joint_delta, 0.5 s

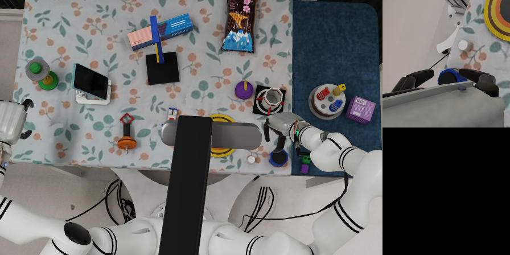R joints 68 -44 -5 -110 -74 0 32, 297 -242 104, -62 18 -76, 76 35 -54, 36, tips -4 73 130, -2 131 137, -12 91 82, -30 90 78, -49 95 76. L joints -37 -45 39 -108 74 89 1, 324 443 185, 23 -29 -93, 96 -6 26, 63, tips 16 56 135, 17 137 142, 22 87 83, 39 88 76, 57 95 71. Camera 70 -19 1449, 20 1 -98, 5 -100 0

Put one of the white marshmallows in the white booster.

R328402379438451964122502 L500500500500500500500505t500501500i500499500m500500500
